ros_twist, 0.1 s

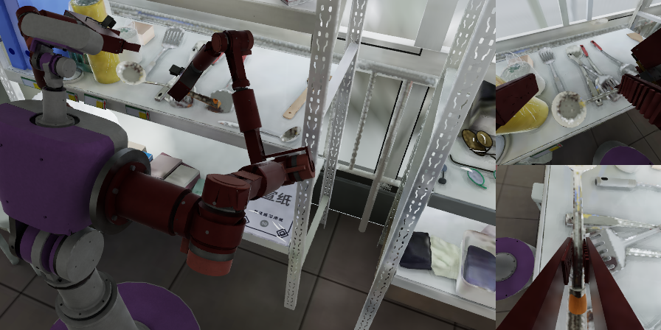R 597 36 58, 15 62 -77, 98 -1 19, 11. L 578 179 204, 78 -26 -57, -35 -94 -5, 92. Base. Head 0 46. Camera -344 -620 867, 64 28 -71, 40 -92 0

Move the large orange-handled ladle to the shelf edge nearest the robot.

right_twist: {linear: {x: -0.096, y: 0.009, z: -0.043}, angular: {x: -0.05, y: 0.06, z: 0.05}}
right_gripper: {position: 0.000}
left_twist: {linear: {x: 0.000, y: 0.000, z: 0.000}, angular: {x: 0.00, y: 0.00, z: 0.00}}
left_gripper: {position: 0.092}
cmd_vel: {linear: {x: 0.000, y: 0.000}, angular: {z: 0.00}}
head: {pan: 0.00, tilt: 0.00}
